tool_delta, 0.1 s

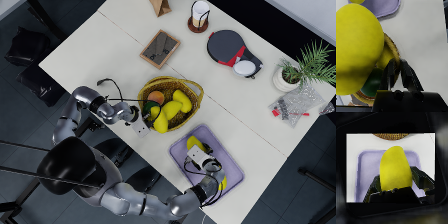R 122 1023 122, -27 75 60, 68 -30 67, 62. L -90 1000 229, 44 89 -8, -78 33 -54, 11. Camera 1075, 0 96 27, 100 0 0

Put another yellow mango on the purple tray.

R491497508502496496460 L500500500500500500489
